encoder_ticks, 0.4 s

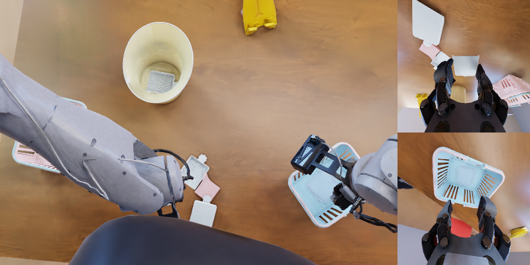R joints 6 -34 -25 -109 -18 -12 66, 344 -244 126, 0 0 -100, 94 -34 0, 61. L joints -1 -65 39 -115 64 -38 -43, 227 108 67, 1 0 -100, -50 87 0, 50. Camera 195 12 1055, 17 6 -98, 30 -95 0
2114,1660,1764,811,1843,1917,2796,61,2035,1306,2494,740,2772,1616,1563,50

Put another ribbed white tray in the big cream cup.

2114,1660,1764,811,1843,1917,2796,61,2018,1308,2494,728,2759,1616,1561,30
